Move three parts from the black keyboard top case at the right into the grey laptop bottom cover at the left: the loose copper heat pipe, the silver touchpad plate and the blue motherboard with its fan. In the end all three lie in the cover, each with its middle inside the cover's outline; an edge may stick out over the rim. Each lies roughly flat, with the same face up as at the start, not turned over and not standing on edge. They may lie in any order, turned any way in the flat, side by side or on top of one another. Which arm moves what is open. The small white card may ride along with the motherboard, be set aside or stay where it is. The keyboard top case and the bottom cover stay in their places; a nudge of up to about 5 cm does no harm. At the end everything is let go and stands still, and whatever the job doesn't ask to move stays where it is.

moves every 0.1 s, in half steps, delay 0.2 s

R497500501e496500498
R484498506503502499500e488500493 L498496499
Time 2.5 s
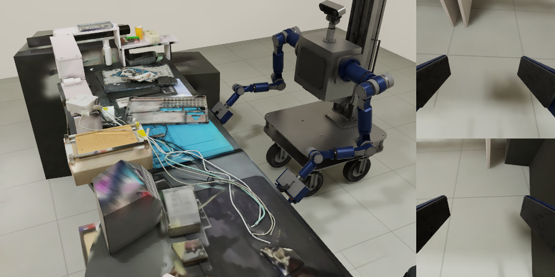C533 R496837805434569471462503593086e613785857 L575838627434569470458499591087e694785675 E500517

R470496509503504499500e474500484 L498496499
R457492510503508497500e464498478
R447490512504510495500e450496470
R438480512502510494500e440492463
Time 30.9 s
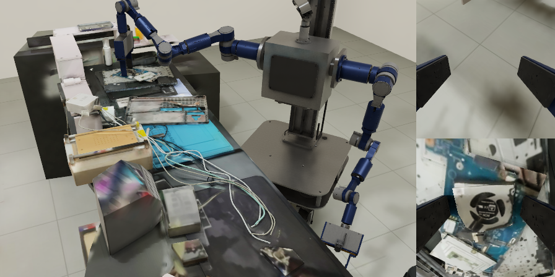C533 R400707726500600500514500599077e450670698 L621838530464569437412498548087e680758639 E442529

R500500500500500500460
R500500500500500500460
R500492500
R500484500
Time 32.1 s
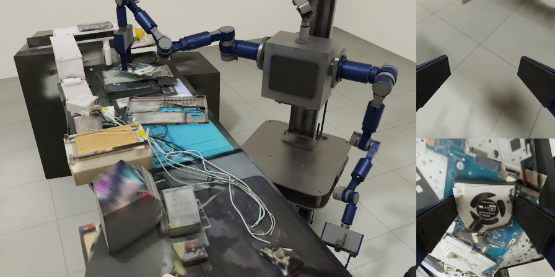C533 R401698724500600500512500599069e450665700 L621838530464569437412498548087e680758639 E442529

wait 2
R500500488e504498492
R503506454e515498472
R508512408500498498490e529498449
R517514368e546496429
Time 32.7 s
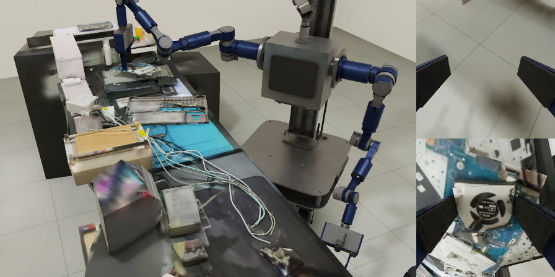C533 R401698722500600500513500599069e452664698 L621838530464569437412498548087e680758639 E442529

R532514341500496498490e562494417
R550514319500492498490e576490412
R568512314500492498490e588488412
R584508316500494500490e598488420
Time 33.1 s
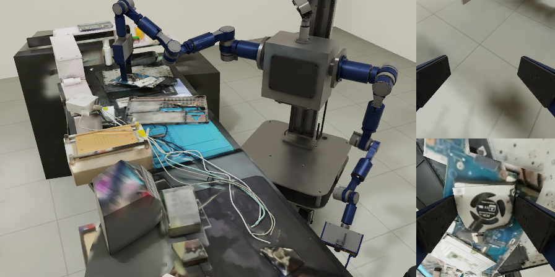C533 R406701692501600500512500599069e463663683 L621838530464569437412498548087e680758639 E442529

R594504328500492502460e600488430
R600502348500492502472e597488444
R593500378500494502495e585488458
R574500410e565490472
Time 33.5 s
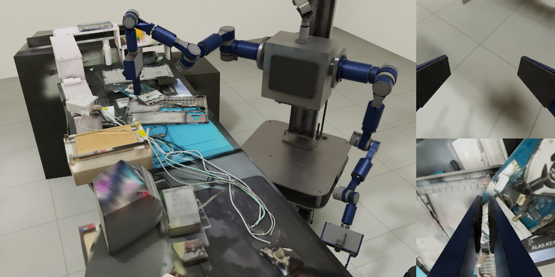C533 R425702654501600500508500600003e482661667 L621838530464569437412498548087e680758639 E442529

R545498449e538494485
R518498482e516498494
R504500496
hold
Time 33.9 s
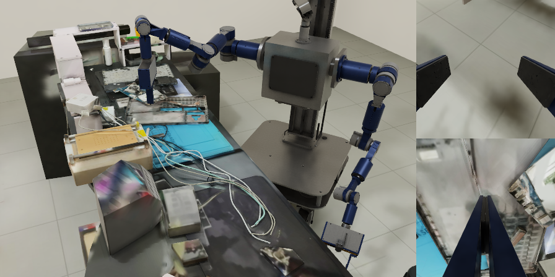C533 R439702637501600500505500600000e495659661 L622838531464569437412498548087e680758640 E442529

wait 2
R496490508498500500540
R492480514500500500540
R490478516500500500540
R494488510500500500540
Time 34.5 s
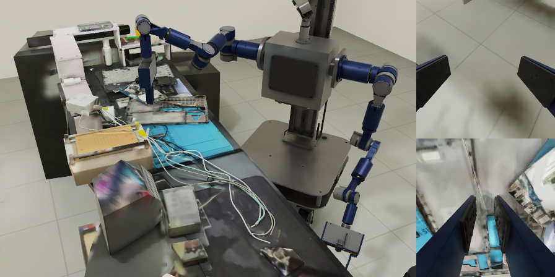C533 R438701638500600500505500600030e495658661 L622838531464569437412498548087e680758640 E442529

R498496502500500500531
R500498500500500500511
Re496508500
Re496508498
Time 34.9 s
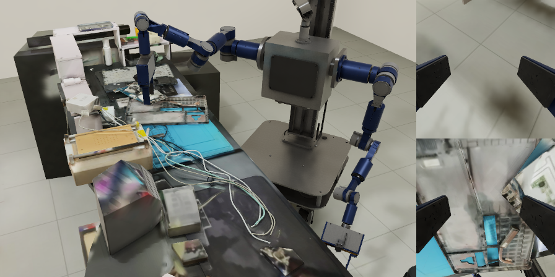C533 R437699639500600500506500600085e493657662 L622838530464569437412498548087e680758639 E442529

hold
hold
hold
R481498521500506500500e488500504
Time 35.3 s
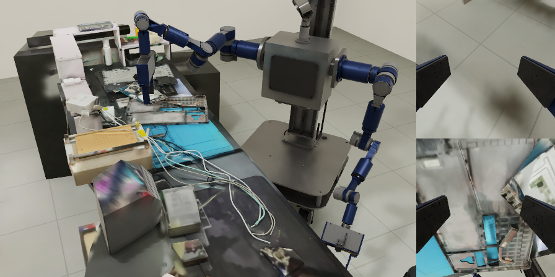C533 R437699640500600500506500600086e492657663 L622838530464569437412498548087e680758639 E442529

R438494576500522502500e457500519
R402490637500540502500e425498538
R397488671500548500500e410496553
R419490662500544498500e418496556
R453494611500528500500e447498538
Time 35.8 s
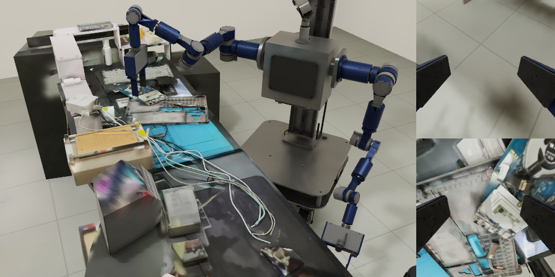C533 R422697660499600500526500596086e482657667 L622838530464569437412498548087e680758639 E442529

R485496542500510500500e482498513
R498498506
hold
hold
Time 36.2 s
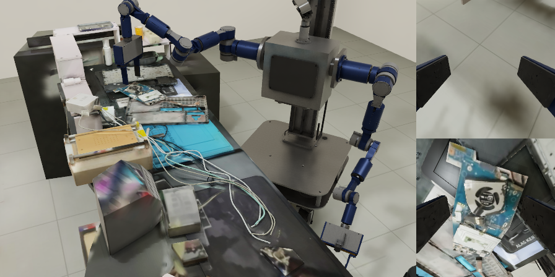C533 R413696680500600500543500590086e472657675 L621838530464569437412498548087e680758639 E442529

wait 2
R500512502502502502500
R500524502
R502528500504502500500
R500526502504504500500
